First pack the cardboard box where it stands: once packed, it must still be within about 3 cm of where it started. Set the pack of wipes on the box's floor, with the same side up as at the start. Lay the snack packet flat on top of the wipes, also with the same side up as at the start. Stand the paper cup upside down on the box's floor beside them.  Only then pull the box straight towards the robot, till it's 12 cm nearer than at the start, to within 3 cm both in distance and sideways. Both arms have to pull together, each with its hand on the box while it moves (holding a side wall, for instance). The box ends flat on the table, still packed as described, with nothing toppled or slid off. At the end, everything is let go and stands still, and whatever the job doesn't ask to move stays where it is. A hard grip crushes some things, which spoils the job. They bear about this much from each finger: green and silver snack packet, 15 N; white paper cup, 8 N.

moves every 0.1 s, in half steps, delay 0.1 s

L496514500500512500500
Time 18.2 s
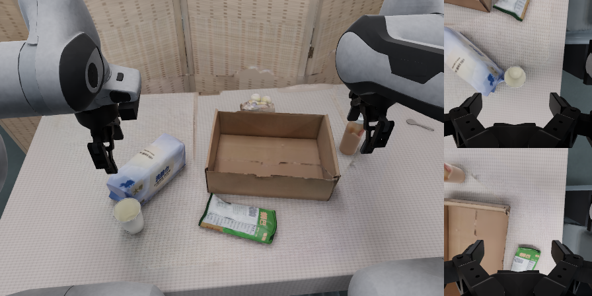C549 R570626364499600502503502400085e576543244 L443628355499600499507499400085e451542238

L492528499500522500500
L484554501500544500500
L478580498500560500500
L474600498498572500500
L474612498498578500500
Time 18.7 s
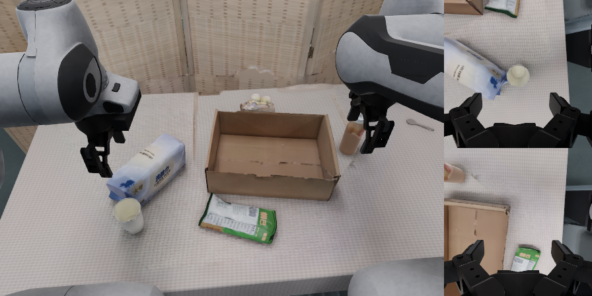C549 R570626364499600502503502400085e576543244 L441632356500600501486501401085e450542239

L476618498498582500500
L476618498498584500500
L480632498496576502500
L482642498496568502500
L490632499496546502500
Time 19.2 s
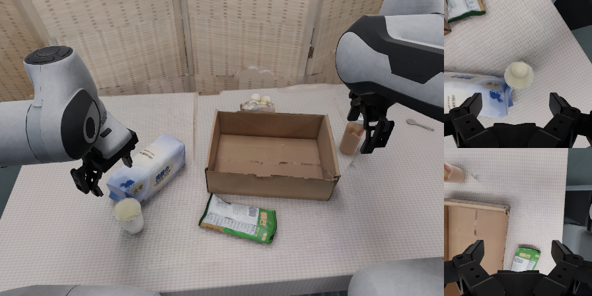C549 R570626364499600502503502400085e576543244 L436652356501600502441502419085e445539246

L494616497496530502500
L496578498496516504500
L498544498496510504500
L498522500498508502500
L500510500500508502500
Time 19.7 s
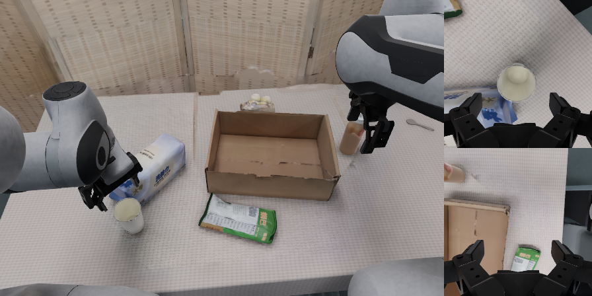C549 R570626364499600502503502400085e576543244 L435667355501600500431501428085e443536260

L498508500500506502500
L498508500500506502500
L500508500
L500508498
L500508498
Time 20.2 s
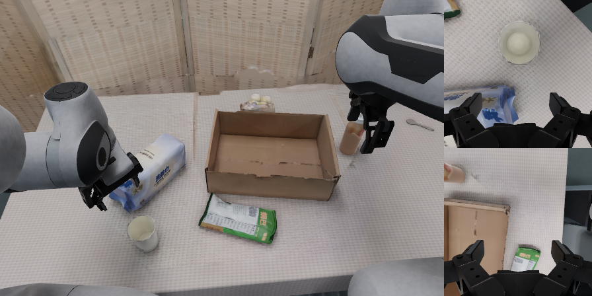C549 R570626364499600502503502400085e576543244 L435667356500600501429501430085e443536260

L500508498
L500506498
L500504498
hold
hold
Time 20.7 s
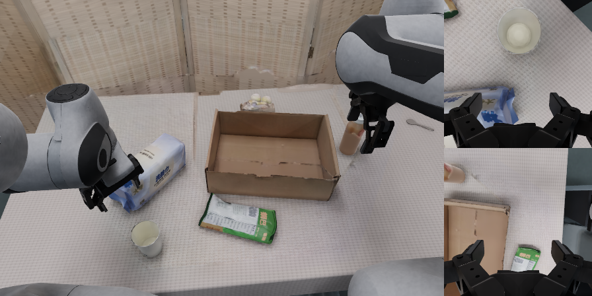C549 R570626364499600502503502400085e576543244 L435669355500600500428500430085e443536261

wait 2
L511504487496502498500
L523508474493504493500
L541516452487508489500
L556520435481512484500
L554516441484508482500
L560512437484508480500
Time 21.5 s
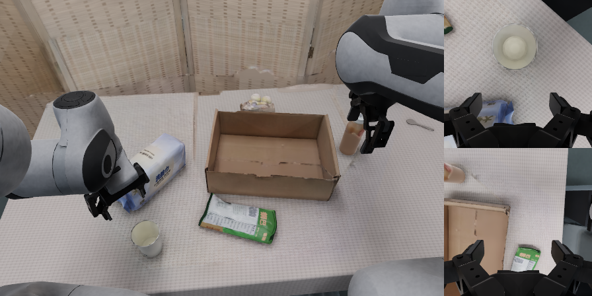C549 R570626364499600502503502400085e576543244 L440673349503600493424498435085e442536262

L564510434482508480500
L553504445486506483500
L549500452488506483500
L544496458490504483500
L535492467493502485500
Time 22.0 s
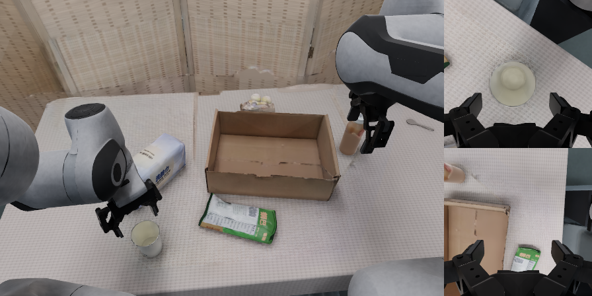C549 R570626364499600502503502400085e576543244 L447677340509598484420497439085e440536262

L528488479495500489500
L521502486497498492500
L519518490499498492500
L519534492499498492500
L515546493499496492500
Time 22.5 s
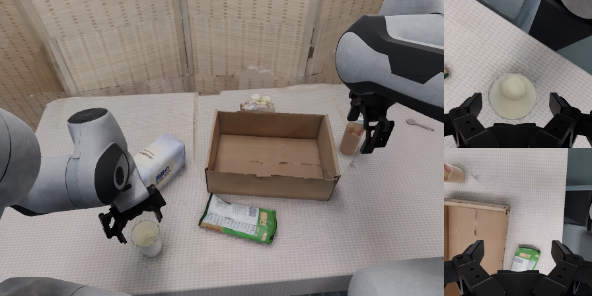C549 R570626364499600502503502400085e576543244 L449678338511598483420498441085e440536263

L511548495497496494500
L508544499496496496500
L506536501
L506530503
L508524505
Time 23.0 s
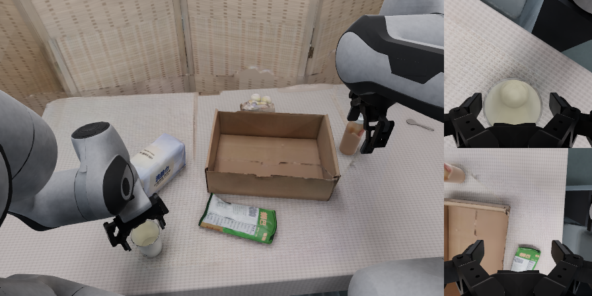C549 R570626364499600502503502400085e576543244 L450686337512598483420500440085e441535272

L508522505
L508520505
L506520505
L505514507
L505510507
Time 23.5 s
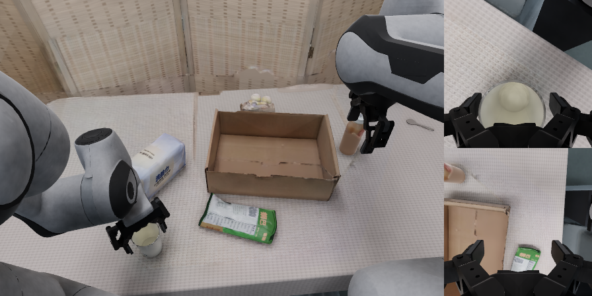C549 R570626364499600502503502400085e576543244 L450689336512598483420500440085e442535278

L505504507
L505502509
L507500509
L507500509
L505500509
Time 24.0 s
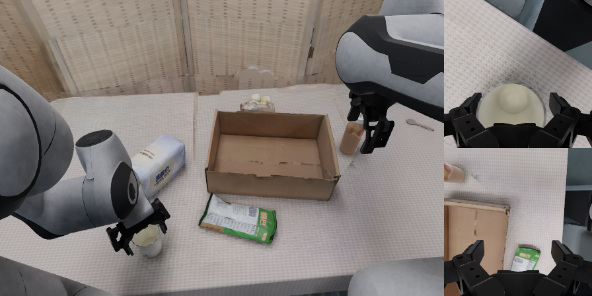C549 R570626364499600502503502400085e576543244 L450690336513598483420500440085e443535279

L501500508
L499500506
L500500502
hold
hold
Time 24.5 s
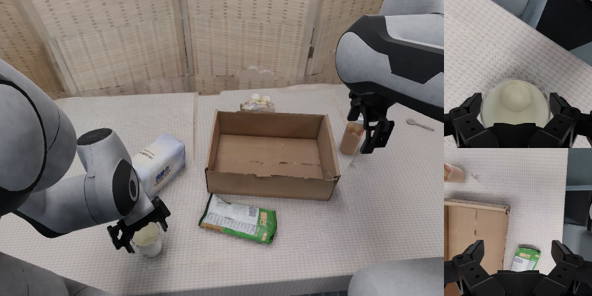C549 R570626364499600502503502400085e576543244 L450690338514598483421500439085e443535281

L502498496
hold
hold
hold
hold
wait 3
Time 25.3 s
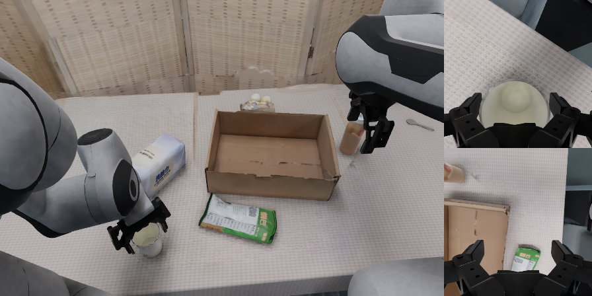C549 R570626364499600502503502400085e576543244 L450691337514597482421500439085e443535281

hold
R491502505496508504500 L502498500500500500482
R485504511491518507500 L502498502500500500482
R470508519481534512500 L500498502500500500483
R457512528472546517500
R450516538464556523500 L500472504
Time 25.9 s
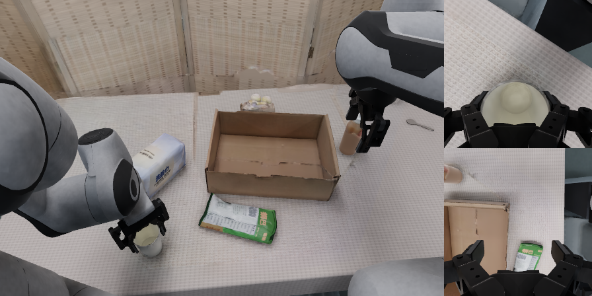C549 R568626364495600500494500400085e576542246 L451691337514597482420500439067e443535280

R450520546460562524500 L501446508
R451522548455564526500 L500394518
R456520546455564526500 L498352524
R458518542455566526500 L499318532506494499500
R458514540457566526500 L501304534508490497500
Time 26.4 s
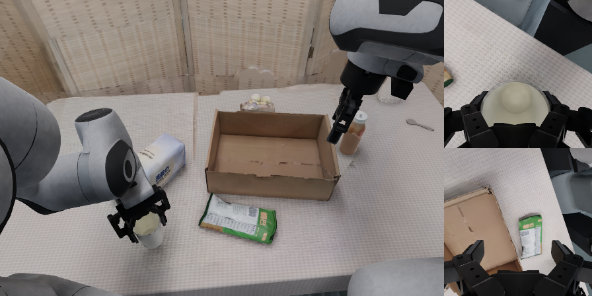C549 R558629370475596485459476412085e575536263 L453678340515596478419499441067e441535270

R458512538457566526500 L522328546506476482500
R460510536457566526500 L543358558501464470500
R461510534457566526500 L564412568494450455500
R463510535457564528500 L574454573487446447500
R463510535459564528500 L576484573483442442500
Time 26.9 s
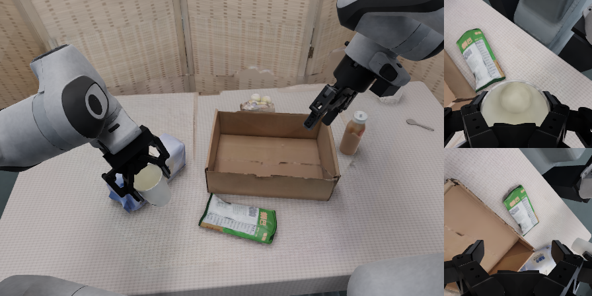C549 R550631376452585480434450444085e575535276 L462647350539591486433517428067e436539251

R463510535459564528500 L574500573479442442500
R461510534459564526500 L567508579479442442500
R461512534459564526500 L563510582481444442500
R461516534459566526500 L559512582483444444500
R463520533459566526500 L557512582485444446500
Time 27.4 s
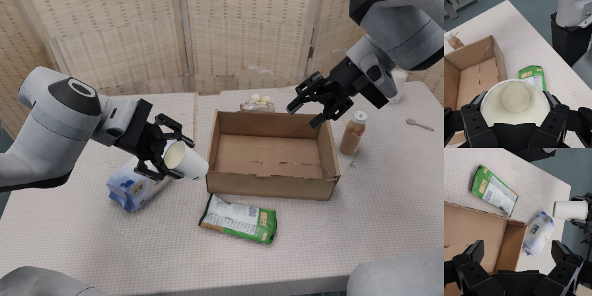C549 R542631382431571486431429487085e575535283 L480640363579562499476530408067e433537262

R463524531459566526500 L557514580485444446500
R463526531462566525500 L559516576485444446500
R461526531462566525500 L562518570483446446500
R455526530462566525500 L564520564481448444500
R449526529462562523500 L564522562481450446500
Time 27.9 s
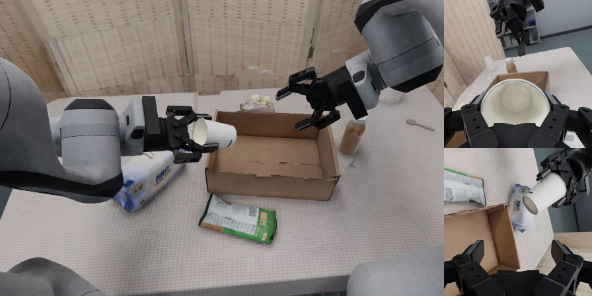C549 R534632391416554507451420535085e575535285 L497634381592520533528521406067e438536278

R447526527464558521500 L565524560483452446500
R456524520468546517500 L552528547484462458500
R464522515475538514500 L543534534487470471500
R479516508483524508500 L521536516489482485500
R488514503488514503500 L504532504490492495500
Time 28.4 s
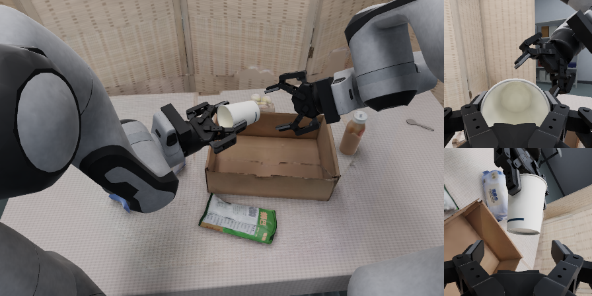C549 R527634395414547522472423557085e574535285 L508632391584496554554503416067e447536289

R494512499492508501500 L492528497492496501500
R494510497494506501500 L488524497494498501500
R494510497496504502500 L488524495494498501500
R494510497496504500500 L488524495494498501500
R494510497 L490524495494498501500
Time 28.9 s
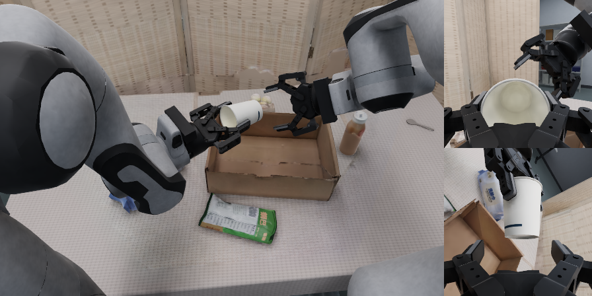C549 R526635396415546524475424560085e574535285 L509633392583495555556502417067e450537291

R494508497 L493522493494500501500
R494504497 L495516493
L498508496
hold
hold
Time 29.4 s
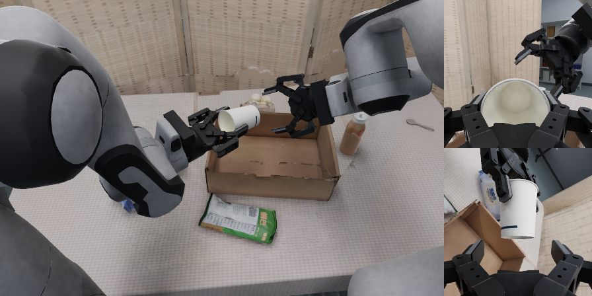C549 R525636395415547524476425562085e574535285 L508636392583497556556500417067e450537292

hold
hold
hold
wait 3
R483510506500500500491
R465522513500500500491
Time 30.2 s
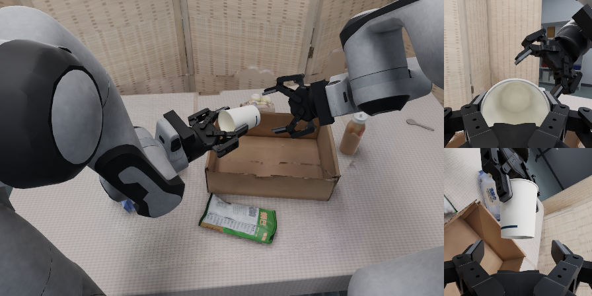C549 R525636395415547524476425562084e574535286 L508636391583497556556499417067e450537292

R446534517500500500492
R440540519
R444540521
R455534526
R467528529504496498500
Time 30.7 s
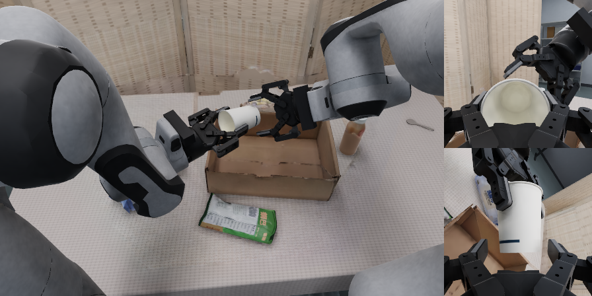C549 R517640396415547524477427564076e572535289 L508636391583497556556500417067e450537292

R473522528506496501500
R477518526506496501500
R480516524506496499500
R480516522506496499500
R480514522506496499500
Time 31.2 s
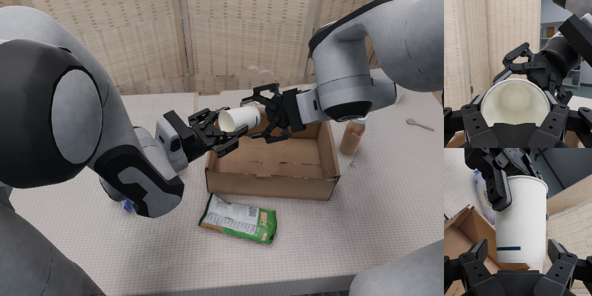C549 R512644397415547524477427564076e571536294 L508636391583497556556500417067e450537292

R478514522506496499500
R484512521506496499500
R488510519506498499500
R494508518506498501500
R497506516506498501500
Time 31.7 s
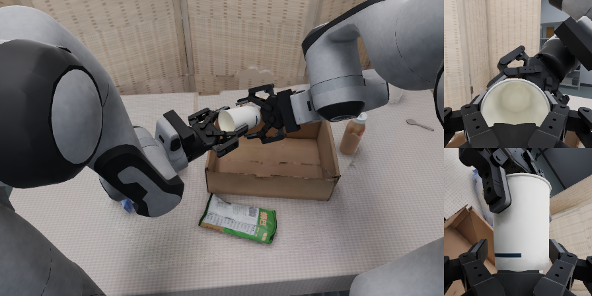C549 R510645398415548524477427564076e570536296 L508636391583497556556500417067e450537292

R497506516506496501500
R497506516506496499500
R497504514
R497504512
R499502506
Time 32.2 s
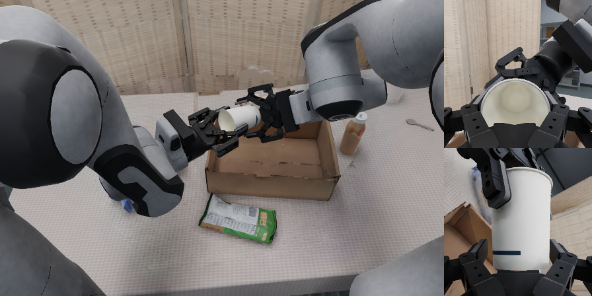C549 R509646400415547524476426562076e570537298 L508636391583496556556500417067e450537292

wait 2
R500496498
R500496498
R500496496
R500496496
R500498496
R500498496
R500496496
R500498496
R500498496500500500474
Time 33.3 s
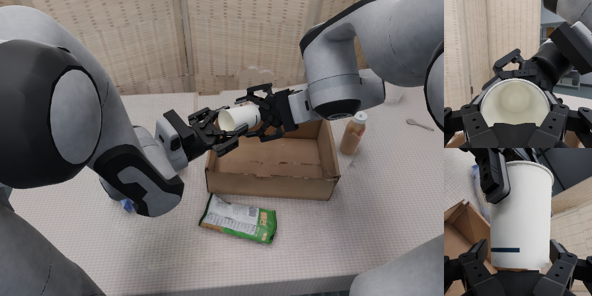C549 R509646401415547524476425562076e570537299 L508636391583496556556500417067e450537292

R500496496500500500474
R502498496500500500477
R502498496500500500491
R502498498
R502498498
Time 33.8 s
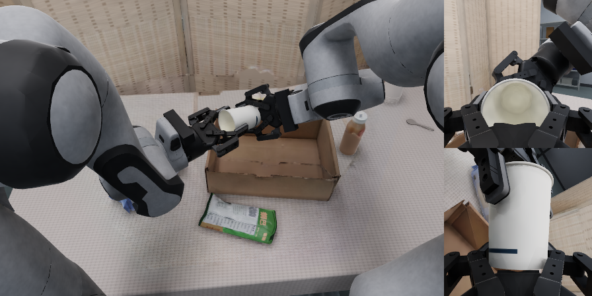C549 R509646401415547524476425562050e570537299 L508636391583496555555500417067e450537292

R502498498
R502498496
R502498496
R502498496
R502498496
R502498496
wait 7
L500500500500498500518
L500500500500498500518
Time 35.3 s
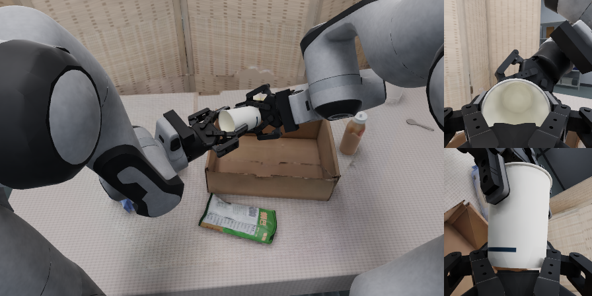C549 R509646400415547524476425562050e570537298 L508636391583497555556500417067e450537292

L500500500500498500517
L500498500502500500505
hold
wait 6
L479500486
L457502470
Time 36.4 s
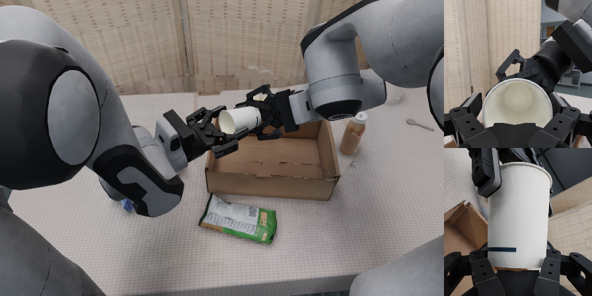C549 R509646400415547524476425562050e570537298 L508636391583497556556500417085e449537291

L412504448498498504500
L374504428493498507500
R496500502510494499500 L357508440479492526500
R492500501520486498500 L355510458466488541500
R488502501541474496500 L379502485457484552500
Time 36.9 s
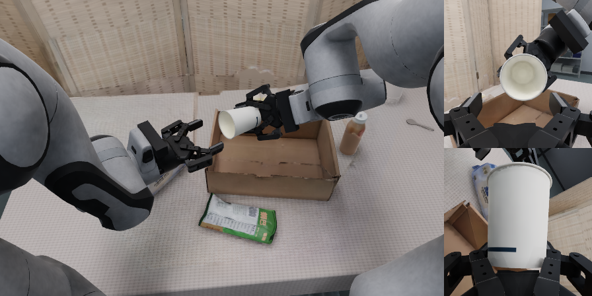C549 R509645400415547523474424559050e570537298 L487643383581515557558500418085e440536280

R484504501557464495500 L401496505455484556500
R482508504567458494500 L418500514452484560500
R481512506571456493500 L426512523450484562500
R483518510573454493500 L423524531448482563500
R483520512575454493500 L420530537448482565500
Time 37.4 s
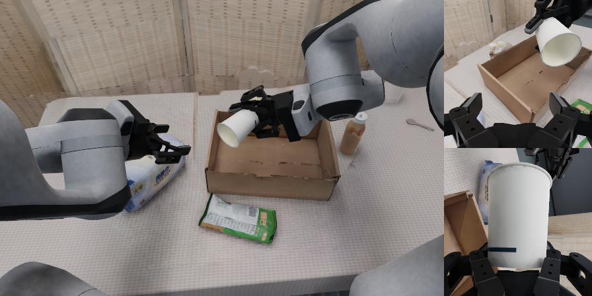C549 R506644398412542520462410522050e570537299 L471644382563557553564501423085e433537260

R482522516575452493500 L416536538448480567500
R482522520575452493500 L412546540445478569500
R482522522575452493500 L404556541441476571500e595482597
R482520522575452493500 L402562543437476572500e583486624
R482520522575452493500 L404584543437478568500e558492658
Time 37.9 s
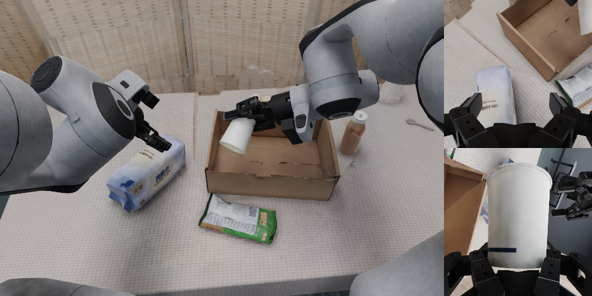C549 R503644396409540511459415466050e570538303 L457646385526589537569509429085e444536262

R482520520575452493500 L405604547440478565500
R480520520577452493500 L434612544456482544500
R480520520577452493500 L464614541470488523500
R476520518575452493500 L487588531481492508500
R472520517575450493500 L492556523488494503500
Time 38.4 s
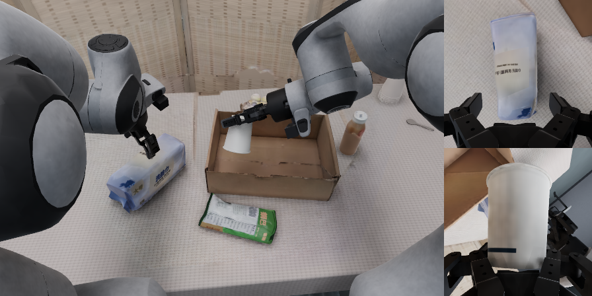C549 R501645396409541503472446421050e569539306 L444660388492599512572514432085e451535281

R468522517575450493500 L494528522494494501500
R466524517575450493500 L494512520498494502500
R468572517565458494500 L494510518
R472620517555464495500 L497512516
R480668518535476495500 L497514514
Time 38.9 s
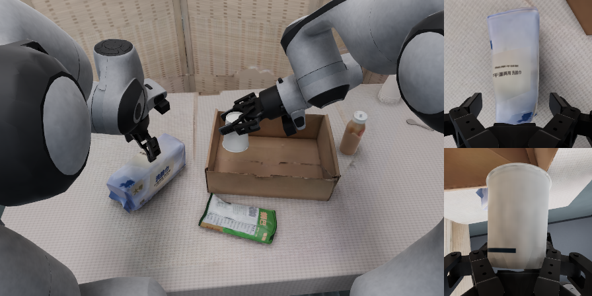C549 R498647396411545496498488401050e568541310 L443663390492599509573513433085e450536287

R484698523520486498500 L499514510
R483688527510496501500 L499512508
R483666533506500503500 L500508504
R481620532506502503500
R481582534506502503500
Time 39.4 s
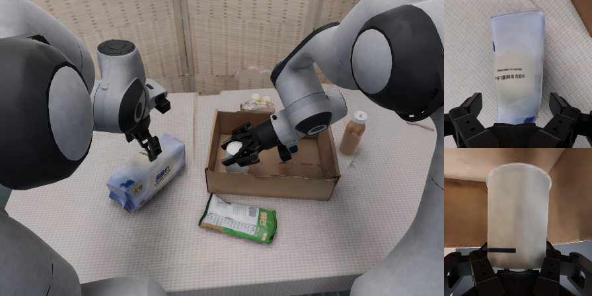C549 R498679394413548492507497400050e565551328 L443666392491599508574512434085e449536290

R481550534508504503500 L500496496
R483532531508504503500 L500494496
R485522527508504503500 L500494496
R486520523506504501500 L500494496
R486520523506504501500 L499496494
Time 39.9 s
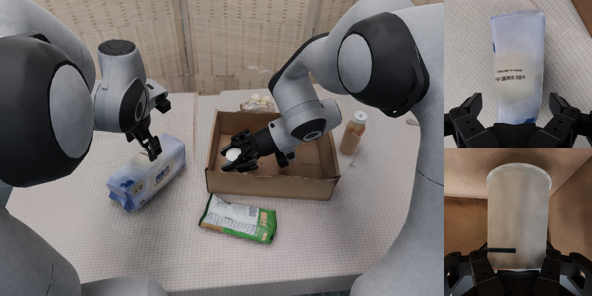C549 R497683395412547492508497400050e564556334 L443666392491599508574512434085e449537291

R486520521506504501500 L498496496
R486520521506504501500 L498496496
R486520521506504503500 L500494496
R488520517 L500494496
R493516513 L500496496
R499512510 L500496496
R501504506 L500498496
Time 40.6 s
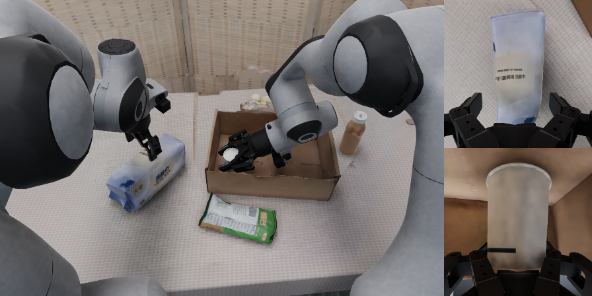C549 R495686398412547494506500400050e563557335 L443665392491599508574512434085e449536290

R504496504 L500500496
R506496503 L500502496
R504496498 L500502496
R500496496 L500502496
R499496494 L500502496
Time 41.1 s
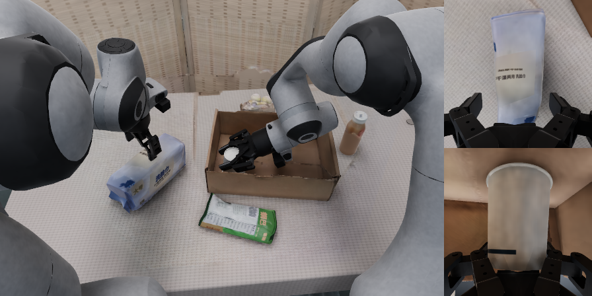C549 R496686399412547495505500400050e563558336 L443665392491599508574512434085e449536290

R499498494 L500502496
R501498494
R500498496
R502498496
R502498496
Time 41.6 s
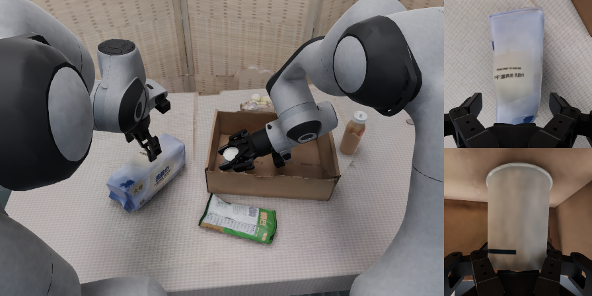C549 R495686399412547495506500400050e564558336 L443665391491599508574512434085e449536290

R502498496
R502498496
R502498496
R502498496
R502498496500500498518 L502532502
R502498496500500498518 L504562504500502500500
R500498496500500498516 L503566506
R500496498 L503578510
R500496498 L501582516
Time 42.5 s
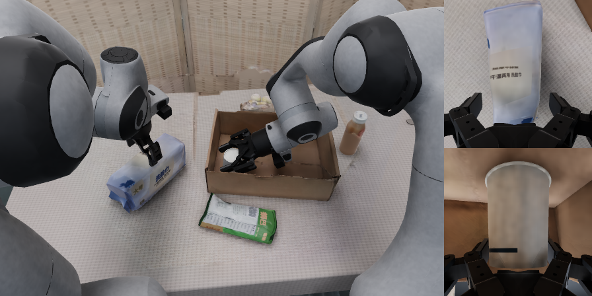C549 R495686398412547495506500400068e564558336 L443669389490599508573513433085e449537291

R502474498 L496572520
R502452498 L492564521
R508426497 L486546525
R513406495 L483532531498500496500
R517402492 L481522534
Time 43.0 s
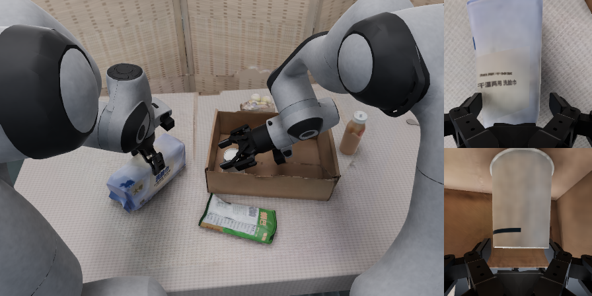C549 R495680399412547496505502400068e564555333 L443678389490599508573512433085e447539299

R527400486 L485520535495502491500
R538402483494498499500 L489522533491502489500
R546406482492498501500 L491526527487502485500
R550414483492498501500 L498528524486502483500
R550428485492498501500 L502526524484502482500
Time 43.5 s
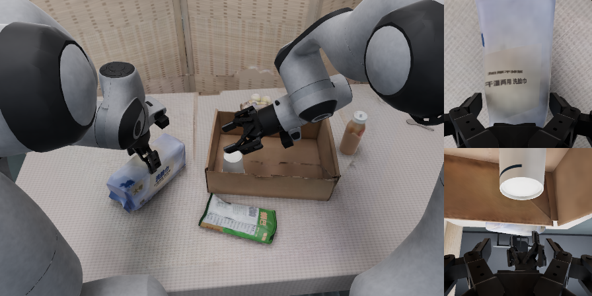C549 R500663399412547497505503400068e567546321 L440679391493600506574509433085e446540301

R544440484494498499500 L504526522486502483500
R536454483492498499500 L506524523487502485500
R528462484492498499500 L506522523489502485500
R519474486492498499500 L506520521491502487500
R517478488492498499500 L506520521493502489500
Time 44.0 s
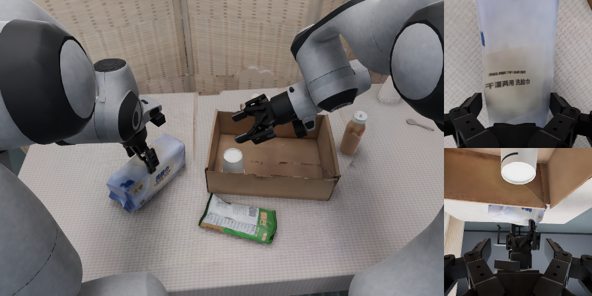C549 R506653398412547497505503400068e569542313 L440680391499600500574501433085e445541303

R517480488492498499500 L506518521495502491500
R517480490492498499500 L508518521495504491500
R519478490494498499500 L506516519495502493500
R519476490494498499500 L503514514496502496500
R519476490492498499500 L499508510
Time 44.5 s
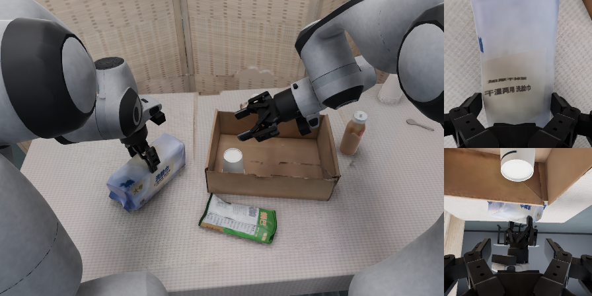C549 R508650398412547497505503400068e570541311 L441682393503600497573496432085e444542306

R517480490492498499500 L497504506
R513486489492498501500
R509490491492498501500
R507494491492498499500
R507494491494498499500
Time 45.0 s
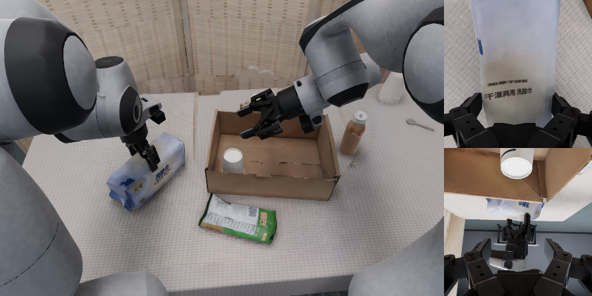C549 R509648397412547497505503400068e571540310 L441682394503600496573495432085e443543308

R507494493494498499500
R507494495
R506494497
R504496498
hold
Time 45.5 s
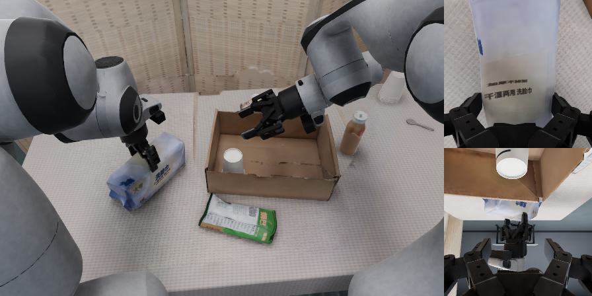C549 R510648396412547495506500400068e571540309 L441682394503600496573495432085e443543308

hold
hold
hold
R524496502501498492472 L500500498502500500477
R552490505501496486472 L500500498502500500477
R602476509504496474475 L500500498502500500478
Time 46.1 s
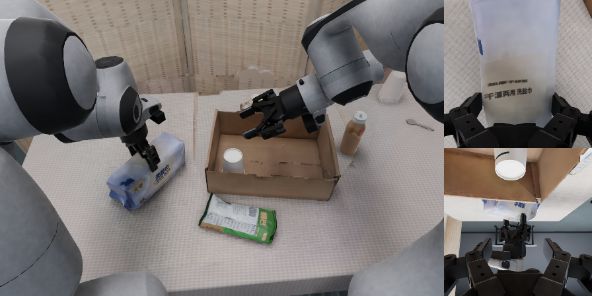C549 R512648396413549494507500400058e571540308 L441682394503600497573495432080e443543308

R637464517507494465489 L498504496500500500486
R663452521510494459500 L498482496500500500486
R671446524510492457500 L498458496500500500486
R671446524510492455500 L498414496
R668452526508490455500 L500370496
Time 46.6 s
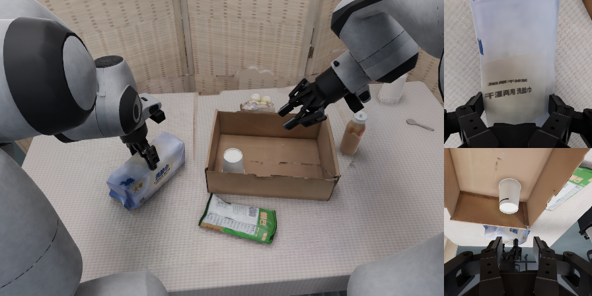C549 R541643396429570492513501401040e575537300 L441681394503600497573496432076e444542306

R666456526508490455500 L503322494
R666458528508490455500 L505292494
R660460529508490455500 L522284496500504500490
R656460529506490456500 L539290496500510500490
R624464526505490466500 L588344508500524500490
